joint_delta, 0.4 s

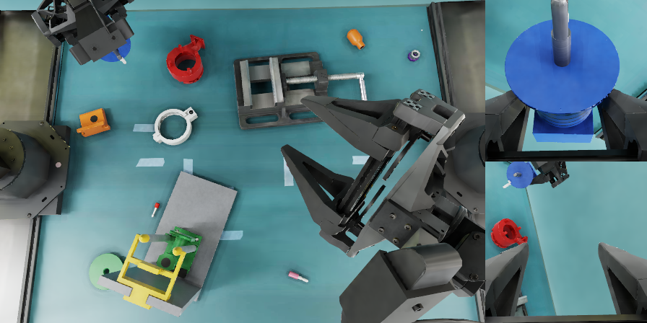R joints 33 -6 11 -75 77 37, -43 -49 375, 65 71 -26, 58 -24 78, 53. L joints 45 -8 30 9 65 97, 235 267 134, 12 6 -99, -54 84 -1, 48. Camera -142 2 673, 23 2 -97, -1 -100 -2

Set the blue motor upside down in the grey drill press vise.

R500500500500500500501 L402510460574510196488
